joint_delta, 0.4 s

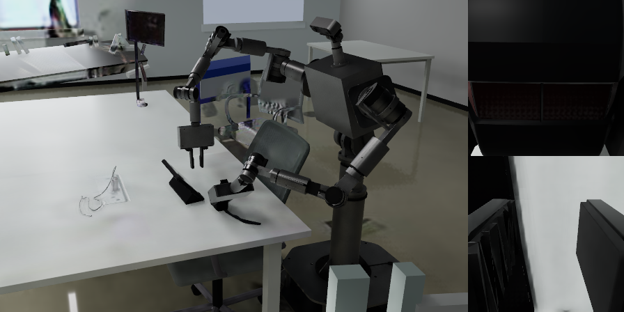R joints 30 67 -41 -60 131 56 135, 481 -203 94, 1 7 -100, -100 1 -1, 30. L joints 30 83 -67 -70 -65 61 48, 461 43 38, 5 -79 -61, -100 -6 0, 46. Camera 1007 1673 840, -32 -88 -34, -94 34 0

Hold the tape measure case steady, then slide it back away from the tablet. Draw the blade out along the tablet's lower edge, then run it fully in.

R568285497296418480525499 L500498499500499501500492
